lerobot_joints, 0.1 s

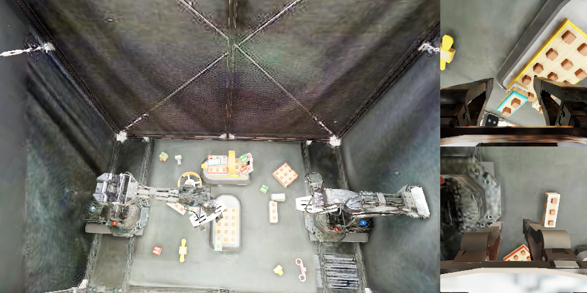R joints -2 -45 44 0 89 88, 1 -333 201, -1 0 -100, 0 100 0, 27. L joints 1 10 12 -15 65 -116, -50 69 116, -23 -5 -97, 53 -85 -9, 52. Camera -219 19 1228, 44 2 -90, 3 -100 0
{"right_j1.pos": -1.6, "right_j2.pos": -45.0, "right_j3.pos": 44.4, "right_j4.pos": 0.1, "right_j5.pos": 89.4, "right_j6.pos": 88.4, "right_grip.pos": 50, "left_j1.pos": 1.5, "left_j2.pos": 10.1, "left_j3.pos": 12.5, "left_j4.pos": -14.9, "left_j5.pos": 65.0, "left_j6.pos": -116.2, "left_grip.pos": 99}

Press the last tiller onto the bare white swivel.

{"right_j1.pos": -1.6, "right_j2.pos": -45.0, "right_j3.pos": 44.4, "right_j4.pos": 0.1, "right_j5.pos": 89.4, "right_j6.pos": 88.4, "right_grip.pos": 51, "left_j1.pos": 2.9, "left_j2.pos": 7.3, "left_j3.pos": 18.2, "left_j4.pos": -12.0, "left_j5.pos": 62.0, "left_j6.pos": -126.5, "left_grip.pos": 100}
